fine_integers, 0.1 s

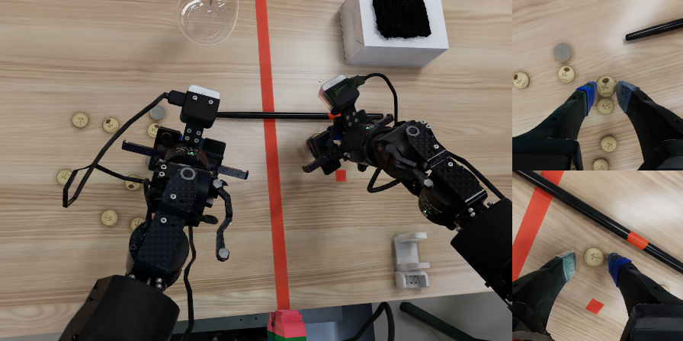R 352 -80 14, 35 19 -92, 49 -87 0, 33. L 338 135 36, 52 -13 -84, -26 -97 -1, 23. Camera 151 201 701, 20 -24 -95, -6 -97 23
35168,-7991,1394,-28855,-7487,-5969,3349,33837,13478,3610,29277,-3849,8553,2335

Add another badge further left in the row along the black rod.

35144,-8281,2846,-28868,-7260,-6140,3858,34181,9157,3841,28750,-5049,8549,1177
